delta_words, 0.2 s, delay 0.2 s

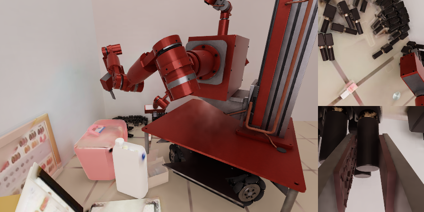R -47 535 1238, -11 70 70, -99 0 -16, 15. L -273 272 1009, 4 86 51, 46 -47 76, 94. Camera 611, 0 34 94, 100 0 0

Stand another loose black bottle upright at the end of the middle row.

R down 3 away 2 tipaway 1 open 14 L right 0
